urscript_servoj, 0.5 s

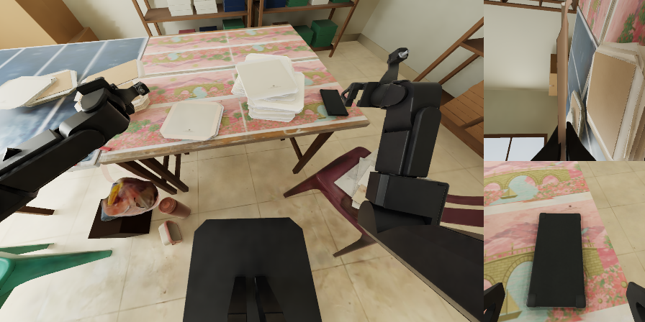R joints -21 23 -12 -99 -23 5 68, 635 -385 99, 82 -5 -56, -6 -100 0, 99. L joints 33 -62 -46 105 -17 4 -60, 622 420 156, 89 44 -12, -6 -13 -99, 2. Torso joints 160. Base. Camera 218 24 405, 48 0 -88, -2 -100 -1
servoj([-0.3722, 0.3984, -0.2083, -1.7254, -0.3945, 0.0813, 1.1926]) # right
rq_move(2) # right
servoj([0.5827, -1.0767, -0.8075, 1.8245, -0.2893, 0.0674, -1.0441]) # left
rq_move(250) # left
set_torso([0.160])
set_base([0.000, 0.000, 0.0000])

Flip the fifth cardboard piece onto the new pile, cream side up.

rq_move(0) # right
servoj([0.5222, -1.0846, -0.8063, 1.9845, -0.2773, 0.1352, -0.9977]) # left
rq_move(255) # left
set_base([0.000, 0.000, 0.0002])
